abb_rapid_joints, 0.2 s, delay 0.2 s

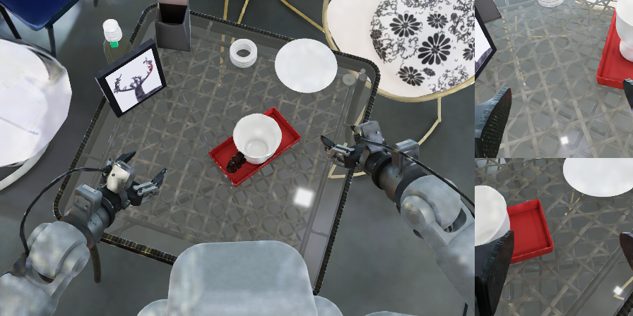R joints -78 22 37 130 83 -40 15, 473 -216 192, 71 36 -60, 38 -92 -11, 71. L joints 88 -33 -39 -138 -54 38 -2, 422 173 183, 73 -43 -53, -52 -85 -4, 70. Camera -76 6 1407, 38 -1 -92, -3 -100 0
T_ROB_R: MoveAbsJ [-77.6,22.3,37.2,129.6,82.6,-39.5,15.4], vmax, fine, tool0;
T_ROB_R: g_MoveTo 71.0;
T_ROB_L: MoveAbsJ [88.5,-32.9,-39.4,-137.8,-54.0,37.8,-2.1], vmax, fine, tool0;
T_ROB_L: g_MoveTo 70.4;

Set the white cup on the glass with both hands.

T_ROB_R: MoveAbsJ [-45.0,18.8,5.1,124.9,93.8,-42.0,23.2], vmax, fine, tool0;
T_ROB_R: g_MoveTo 62.0;
T_ROB_L: MoveAbsJ [68.9,-28.6,-17.7,-136.0,-60.1,41.5,-9.7], vmax, fine, tool0;
T_ROB_L: g_MoveTo 61.6;
